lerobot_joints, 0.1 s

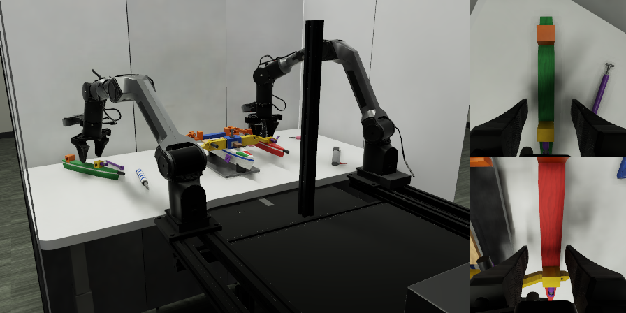R joints 22 121 -89 1 64 21, 377 -153 84, -3 3 -100, 0 -100 -3, 47. L joints 11 142 -127 6 64 -23, 544 413 62, 21 12 -97, 51 -86 0, 55. Camera -816 626 453, 84 -46 -29, -49 -87 -1
{"right_j1.pos": 21.9, "right_j2.pos": 120.8, "right_j3.pos": -89.2, "right_j4.pos": 0.6, "right_j5.pos": 64.5, "right_j6.pos": 21.1, "right_grip.pos": 47, "left_j1.pos": 10.8, "left_j2.pos": 142.1, "left_j3.pos": -126.8, "left_j4.pos": 5.5, "left_j5.pos": 64.0, "left_j6.pos": -22.8, "left_grip.pos": 55}

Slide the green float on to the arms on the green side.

{"right_j1.pos": 21.9, "right_j2.pos": 120.8, "right_j3.pos": -89.2, "right_j4.pos": 0.6, "right_j5.pos": 64.5, "right_j6.pos": 21.1, "right_grip.pos": 47, "left_j1.pos": 11.2, "left_j2.pos": 143.7, "left_j3.pos": -126.4, "left_j4.pos": 6.2, "left_j5.pos": 61.8, "left_j6.pos": -23.2, "left_grip.pos": 56}
